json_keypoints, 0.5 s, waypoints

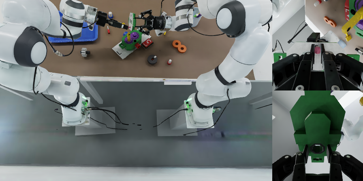R 370 14 233, -26 90 34, -72 6 -70, 40. L 364 71 198, -11 -94 -32, 68 16 -71, 14. Camera -281 14 1001, 31 -1 -95, 1 -100 1
{"right": {"points": [400.7, -94.6, 192.2, 391.3, 12.2, 254.0, 348.0, 15.7, 212.0]}, "left": {"points": [377.1, 183.9, 236.8, 375.2, 73.7, 186.4, 352.1, 68.3, 210.5]}}

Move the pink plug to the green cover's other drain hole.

{"right": {"points": [399.3, -95.8, 190.2, 375.9, 12.3, 237.9, 360.8, 13.4, 223.4]}, "left": {"points": [372.1, 193.7, 239.0, 366.0, 83.2, 191.7, 352.2, 79.7, 205.7]}}
